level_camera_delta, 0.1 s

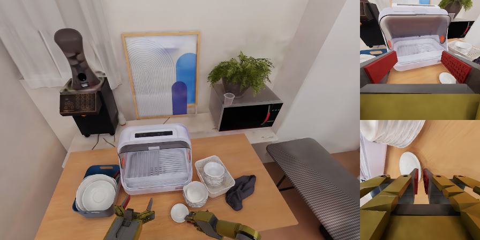R 44 867 298, -48 79 39, 62 62 -49, 10. L -155 684 312, 14 35 93, 99 -1 -15, 83. Base. Camera 898, 0 66 76, 100 0 0

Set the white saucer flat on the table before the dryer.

R499503504500500500502 L500500500 B500500500
